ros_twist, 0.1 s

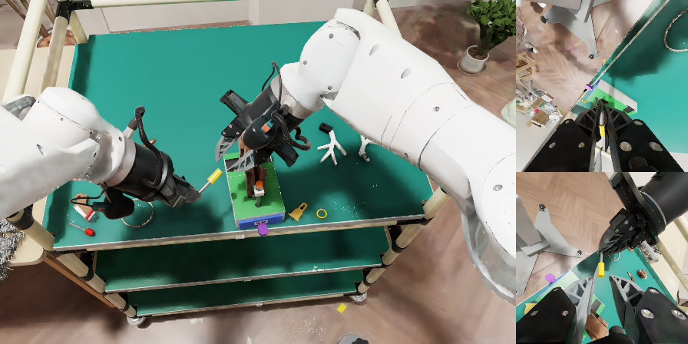R 535 25 176, -12 61 -78, 58 68 44, 26. L 507 79 142, 9 -56 -82, 78 55 -30, 5. Camera 179 6 746, 51 -5 -86, -9 -100 1

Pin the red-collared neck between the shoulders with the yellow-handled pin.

right_twist: {linear: {x: -0.012, y: 0.038, z: -0.057}, angular: {x: 0.00, y: 0.00, z: -0.08}}
right_gripper: {position: 0.026}
left_twist: {linear: {x: 0.000, y: 0.000, z: 0.000}, angular: {x: 0.00, y: 0.00, z: 0.00}}
left_gripper: {position: 0.000}
